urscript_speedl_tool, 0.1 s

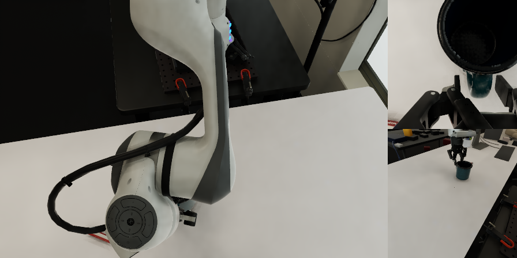R -56 745 281, 8 92 38, 98 0 -21, 50. Camera 816, 0 82 57, 100 0 0

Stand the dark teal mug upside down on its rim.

speedl(in_tool([0.002, -0.003, -0.005, 0.00, 0.00, 0.00]), a=5)
rq_move(109)
